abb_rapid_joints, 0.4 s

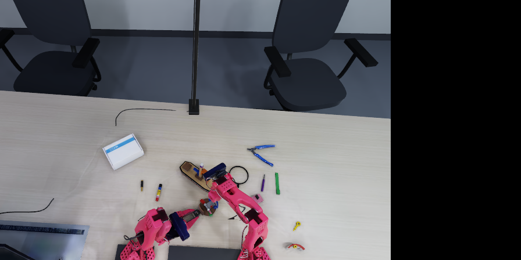R joints -37 15 3 73 -83, 180 -70 37, 0 -2 -100, -66 75 -1, 5. L joints 57 25 80 -80 93, 123 15 18, 51 -74 -43, -83 -56 0, 19. Camera -105 24 878, 57 0 -82, 4 -100 3
T_ROB_R: MoveAbsJ [-36.6,15.1,2.6,73.1,-82.5], vmax, fine, tool0;
T_ROB_R: g_MoveTo 5.3;
T_ROB_L: MoveAbsJ [57.0,25.3,80.2,-80.5,92.5], vmax, fine, tool0;
T_ROB_L: g_MoveTo 19.3;

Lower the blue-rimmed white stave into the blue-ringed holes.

T_ROB_R: MoveAbsJ [-36.7,15.7,2.8,73.2,-82.6], vmax, fine, tool0;
T_ROB_R: g_MoveTo 17.9;
T_ROB_L: MoveAbsJ [57.6,21.9,80.9,-76.0,92.7], vmax, fine, tool0;
T_ROB_L: g_MoveTo 0.0;
